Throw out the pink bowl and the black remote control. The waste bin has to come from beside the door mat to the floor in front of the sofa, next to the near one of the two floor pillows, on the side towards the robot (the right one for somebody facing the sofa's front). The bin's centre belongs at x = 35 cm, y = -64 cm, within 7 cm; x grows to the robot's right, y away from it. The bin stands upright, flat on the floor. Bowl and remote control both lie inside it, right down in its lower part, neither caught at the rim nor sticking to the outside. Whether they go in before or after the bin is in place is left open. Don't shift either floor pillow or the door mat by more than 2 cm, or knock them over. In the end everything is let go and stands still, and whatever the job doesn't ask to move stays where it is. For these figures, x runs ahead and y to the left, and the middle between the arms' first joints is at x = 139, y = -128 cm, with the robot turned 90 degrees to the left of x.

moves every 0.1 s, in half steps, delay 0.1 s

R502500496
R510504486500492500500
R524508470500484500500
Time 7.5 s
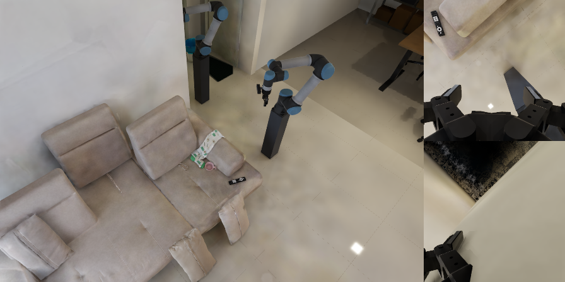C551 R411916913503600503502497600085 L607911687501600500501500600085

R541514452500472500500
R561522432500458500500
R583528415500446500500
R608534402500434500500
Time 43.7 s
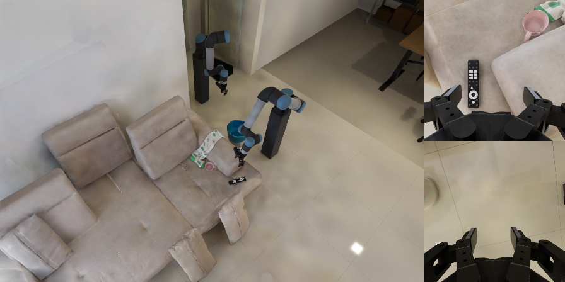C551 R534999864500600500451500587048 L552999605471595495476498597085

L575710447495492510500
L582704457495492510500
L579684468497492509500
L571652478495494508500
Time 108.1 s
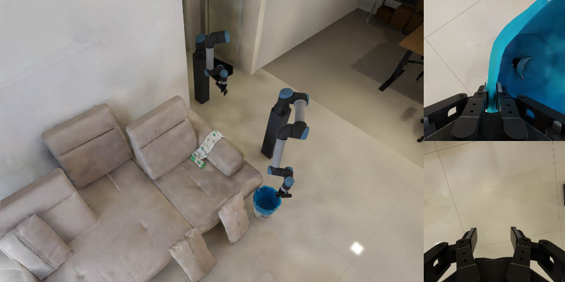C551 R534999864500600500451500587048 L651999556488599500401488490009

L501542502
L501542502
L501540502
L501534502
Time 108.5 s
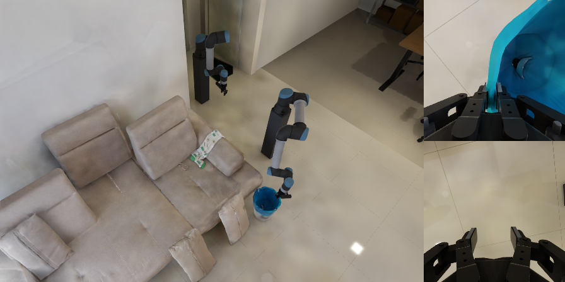C551 R534999864500600500451500587048 L651999556488599499401488490009

L501530502
L501526502
L502526503
L502520503
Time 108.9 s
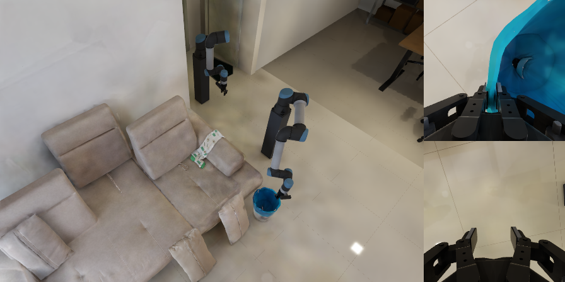C551 R534999864500600500451500587048 L650999556488599499401488490009

L502516503
L502512503500500500539
L502508503500500500539
L502508503500500500539
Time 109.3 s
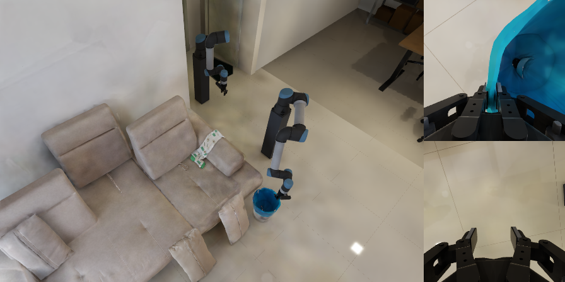C551 R534999864500600500451500587048 L650999556488599499401488490009

L502506503500500500539
L503506505500500500531
L502506503500500500517
L502504503
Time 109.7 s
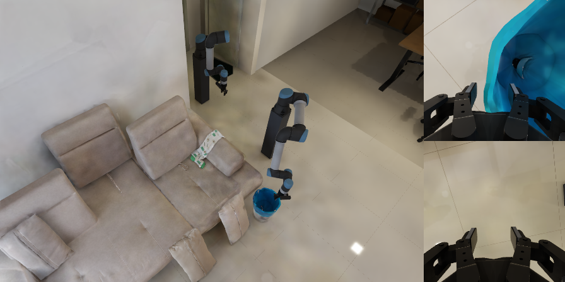C551 R534999864500600500451500587048 L651999556488599499401487490048

L500504504
hold
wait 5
L500486500
L502474499
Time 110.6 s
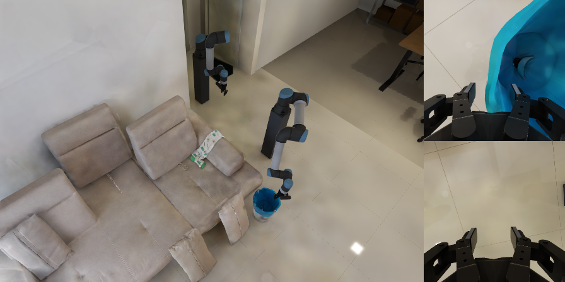C551 R534999864500600500451500587048 L651999557488599499401488490048

L503462498
L504450495
L503454493
L503450491
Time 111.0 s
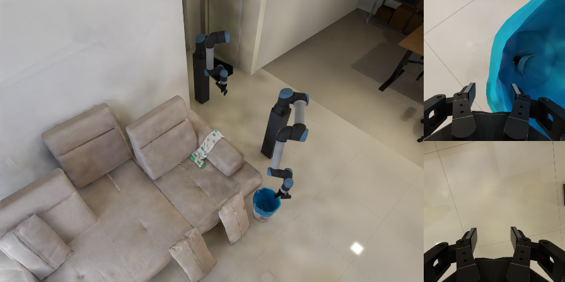C551 R534999864500600500451500587048 L651999558488599500401488490048

L503448491
L505444490
L505442490
L503450491
